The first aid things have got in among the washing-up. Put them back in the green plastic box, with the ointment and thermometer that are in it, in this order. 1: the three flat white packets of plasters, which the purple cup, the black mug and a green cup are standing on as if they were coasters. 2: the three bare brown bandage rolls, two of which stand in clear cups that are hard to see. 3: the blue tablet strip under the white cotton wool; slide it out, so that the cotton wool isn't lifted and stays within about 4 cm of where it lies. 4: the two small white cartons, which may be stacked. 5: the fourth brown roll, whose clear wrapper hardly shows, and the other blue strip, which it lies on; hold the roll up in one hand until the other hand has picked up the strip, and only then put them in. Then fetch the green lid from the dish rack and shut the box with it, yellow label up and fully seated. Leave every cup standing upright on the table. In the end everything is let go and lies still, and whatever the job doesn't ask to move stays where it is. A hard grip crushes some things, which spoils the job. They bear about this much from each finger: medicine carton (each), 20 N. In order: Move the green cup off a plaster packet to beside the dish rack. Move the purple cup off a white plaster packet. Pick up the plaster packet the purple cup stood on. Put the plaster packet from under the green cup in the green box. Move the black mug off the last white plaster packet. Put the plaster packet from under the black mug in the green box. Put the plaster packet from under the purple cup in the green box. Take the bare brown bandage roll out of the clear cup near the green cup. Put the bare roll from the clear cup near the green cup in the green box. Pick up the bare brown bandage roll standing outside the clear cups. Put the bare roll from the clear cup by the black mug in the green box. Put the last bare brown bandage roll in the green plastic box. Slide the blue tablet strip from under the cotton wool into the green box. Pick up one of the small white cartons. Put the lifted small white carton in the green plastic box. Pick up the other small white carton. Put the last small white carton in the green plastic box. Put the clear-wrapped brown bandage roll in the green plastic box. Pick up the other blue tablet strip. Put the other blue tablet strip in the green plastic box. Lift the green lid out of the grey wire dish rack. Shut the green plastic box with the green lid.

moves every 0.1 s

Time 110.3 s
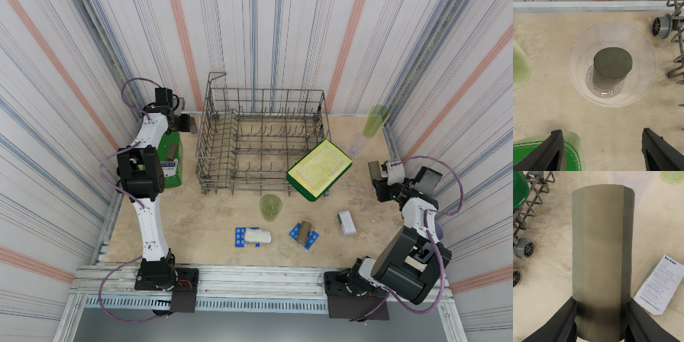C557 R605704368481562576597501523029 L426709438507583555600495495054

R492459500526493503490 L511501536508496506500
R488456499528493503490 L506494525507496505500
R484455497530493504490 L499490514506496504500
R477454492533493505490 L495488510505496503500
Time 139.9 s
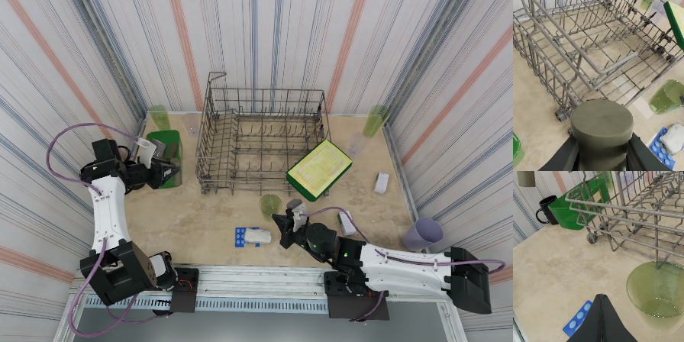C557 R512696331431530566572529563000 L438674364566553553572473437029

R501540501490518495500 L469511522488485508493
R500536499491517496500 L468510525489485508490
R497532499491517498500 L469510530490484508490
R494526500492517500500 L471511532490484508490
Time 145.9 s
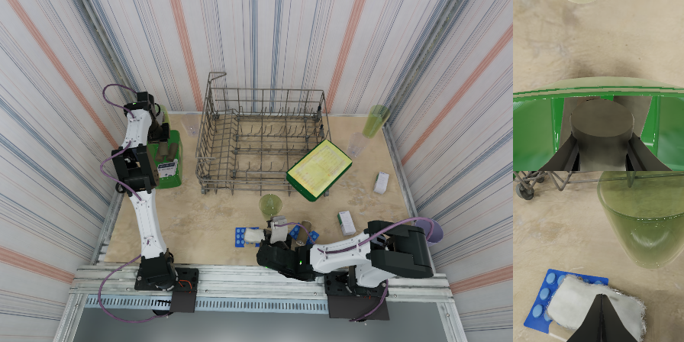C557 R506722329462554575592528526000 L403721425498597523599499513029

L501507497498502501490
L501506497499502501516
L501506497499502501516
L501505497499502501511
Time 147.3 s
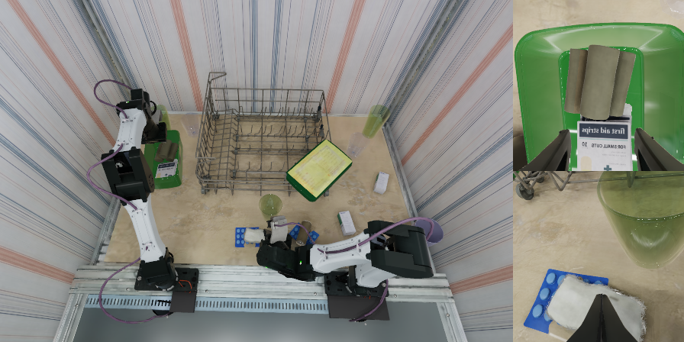C557 R506722329462554575592528526000 L406707414498596526600500508044

L508478460507516499540
L506488461507516499540
L506490460508517498528
L506486474509514499508
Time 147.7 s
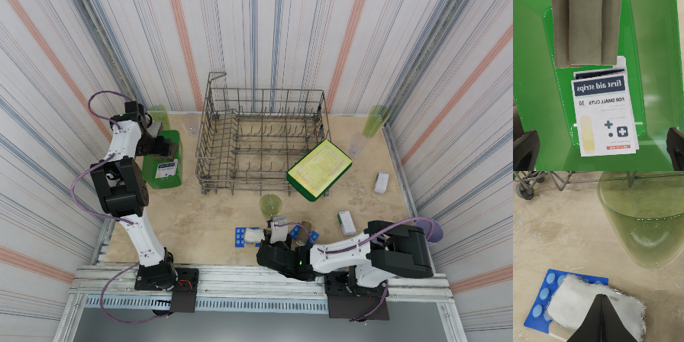C557 R506722329462554575592528526000 L407707399503597525600499495089

L507483476510514499500
L508485473510515498500
L510489461508517498500
L507488470508514498500
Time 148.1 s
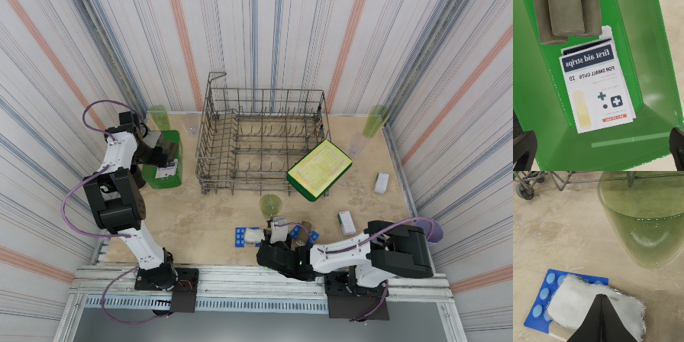C557 R506722329462554575592528526000 L409707388507596527599498483090

L509488471509514498500
L511490469509516498500
L513494459507517497500
L510491469507514497500
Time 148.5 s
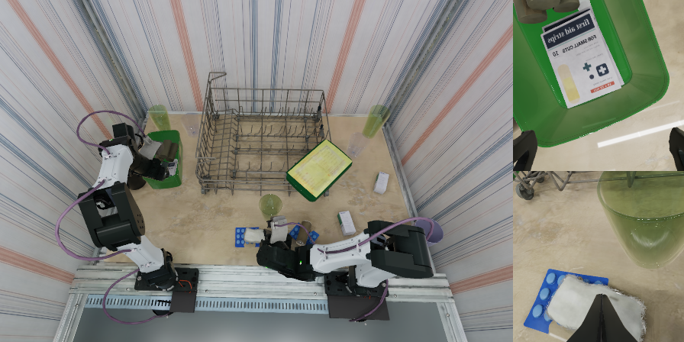C557 R506722329462554575592528526000 L410706378511595528596497471090

L514492470507515497500
L518496465506517497500
L522500456505519496500
L518497466506515497500
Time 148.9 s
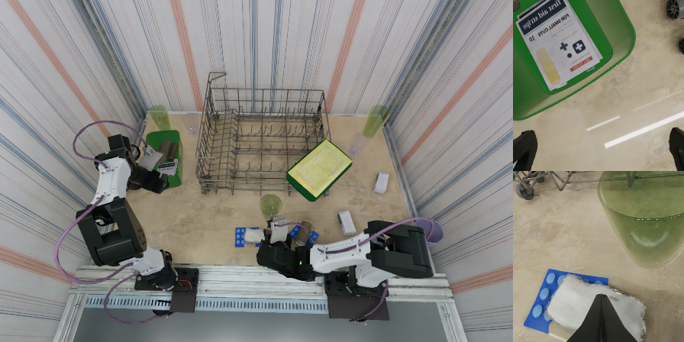C557 R506722329462554575592528526000 L413706368516594530591498459090

L521497467505516496500
L527500464504518496500
L530503458503519495500
L535504456503521495500
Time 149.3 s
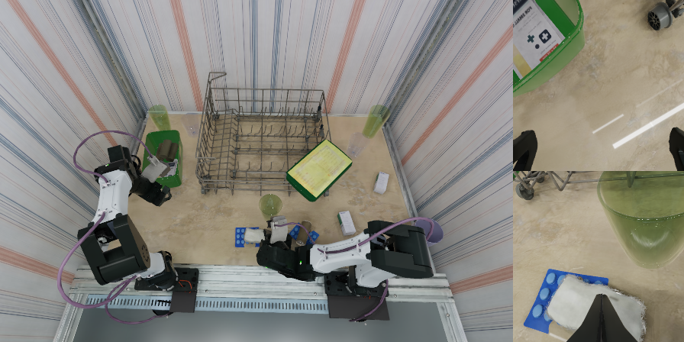C557 R506722329462554575592528526000 L418707359520593530584499445090

L539505458503521495500
L539506462502521495500
L544507465502521495500
L548508469501522495500
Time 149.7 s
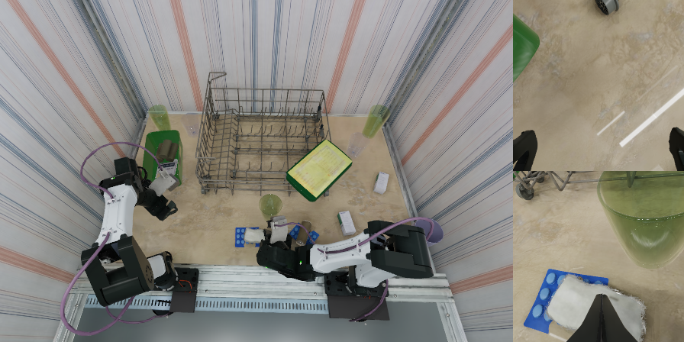C557 R506722329462554575592528526000 L426709349526593528572501431090

L548509470501521494500
L548510474500519494500
L549511476500518495500
L551511479500518495500
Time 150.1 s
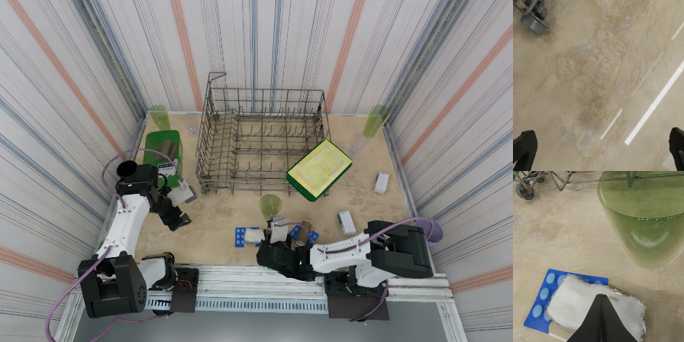C557 R506722329462554575592528526000 L440713342532593519554499416090

L549511484501515495500
L546510490502513495500
L545511493502512496500
L531508496502507496500
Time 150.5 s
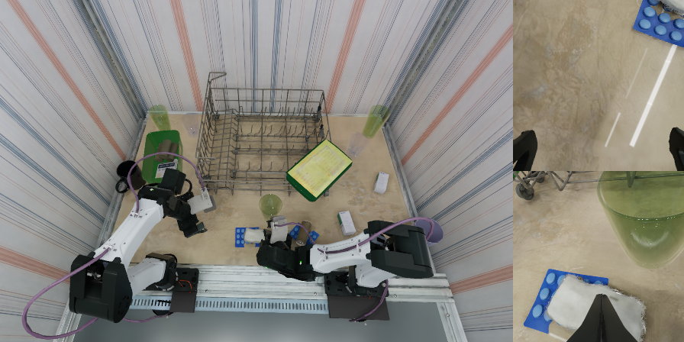C557 R506722329462554575592528526000 L456715337537592512536498407090

L530510497501506497500
L533512496501507498500
L541515493501512498500
L531512495501508498500
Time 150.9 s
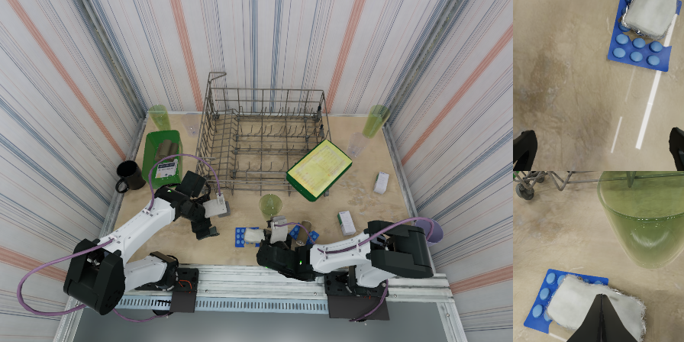C557 R506722329462554575592528526000 L467718335539592507523498403090

L528513496501507498500
L528514494501508498500
L530515492501510498500
L525513492501508498500
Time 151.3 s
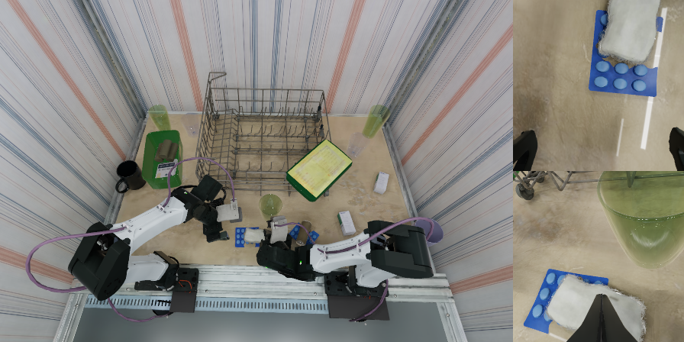C557 R506722329462554575592528526000 L476722333540592503512498401090

L518512493502506498500
L513512492502505498500
L510512491501505498500
L508512491500504499500
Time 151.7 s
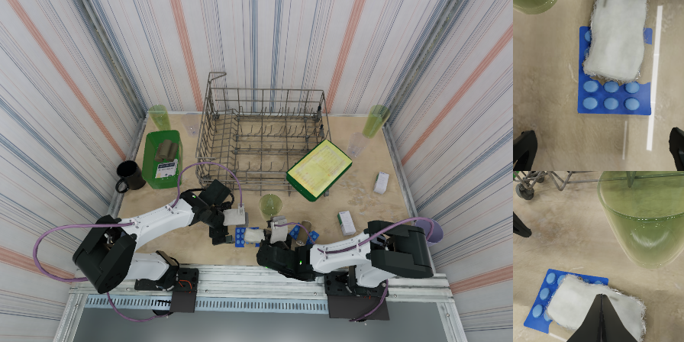C557 R506722329462554575592528526000 L481725331540591501506499400090

L506510492500503499500
L505509492500503499500
L504509492
L504510491500503499500
